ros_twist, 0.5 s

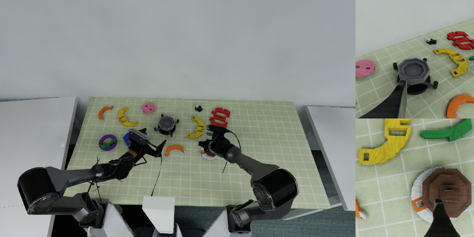R 291 -207 79, 40 -8 -91, -21 -98 0, 36. L 287 67 170, 81 -49 -33, -52 -85 -1, 100. Camera -128 -32 944, 55 0 -83, 3 -100 2

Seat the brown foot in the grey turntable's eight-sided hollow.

right_twist: {linear: {x: 0.020, y: -0.005, z: -0.042}, angular: {x: 0.01, y: -0.01, z: -0.01}}
right_gripper: {position: 0.036}
left_twist: {linear: {x: 0.000, y: 0.000, z: 0.000}, angular: {x: 0.00, y: 0.00, z: 0.00}}
left_gripper: {position: 0.100}
